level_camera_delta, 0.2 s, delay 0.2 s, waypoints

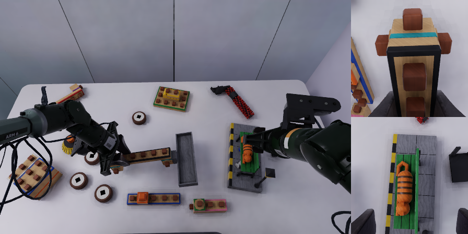R 230 475 247, 4 87 50, 100 0 -9, 66. L -151 618 264, 44 90 -8, -5 12 99, 31. Camera 704, 0 83 55, 100 0 0

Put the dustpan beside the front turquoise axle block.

R540471481513499503502 L523504555509508514470
